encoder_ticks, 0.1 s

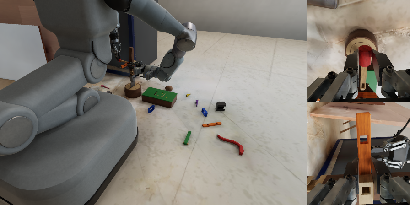R joints -18 51 -74 68 -57 23 58, 381 20 261, 13 99 3, -1 -3 100, 17. L joints -52 -72 127 -96 105 -17 -26, 427 127 265, -5 -13 -99, 100 -4 -4, 18. Camera -670 -640 755, 76 33 -56, 40 -92 0
1845,2624,1210,2821,1397,2305,2710,17,1461,1225,3488,953,3247,1859,1754,18

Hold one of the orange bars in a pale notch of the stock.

1841,2622,1210,2819,1396,2303,2716,0,1461,1225,3488,953,3247,1859,1754,0
